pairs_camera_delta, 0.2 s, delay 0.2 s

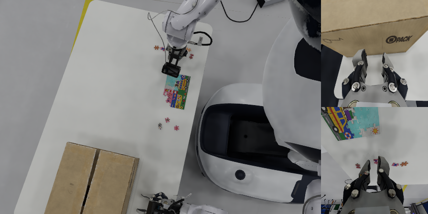R 66 -212 1014, 3 25 97, -93 -35 12, 18. L -63 325 801, -90 -11 42, 26 -91 33, 41. Camera 968, 0 -23 -97

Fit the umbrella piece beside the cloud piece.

R: position x=+3 y=-24 z=+9 rotation rx=+1.1 ry=-3.3 rz=-10.8 grip=+1 | L: position x=+0 y=+0 z=+0 grip=+1
